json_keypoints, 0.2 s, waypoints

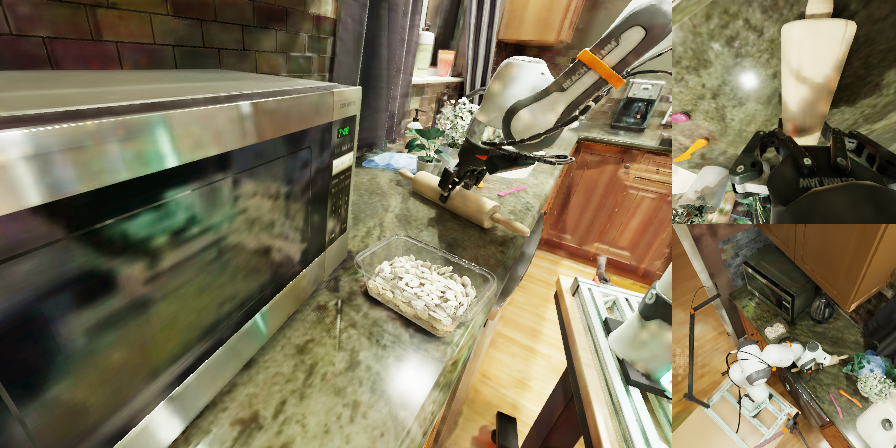R 427 -215 250, 21 -15 -97, 57 82 0, 65. Camera 386 642 567, 35 -81 -46, -90 -43 7
{"arm": {"points": [401.1, -196.6, 365.6, 402.5, -249.5, 249.8, 451.1, -179.9, 249.8]}}

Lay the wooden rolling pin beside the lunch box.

{"arm": {"points": [402.1, -193.0, 382.9, 414.8, -229.1, 267.0, 440.5, -192.5, 267.1]}}
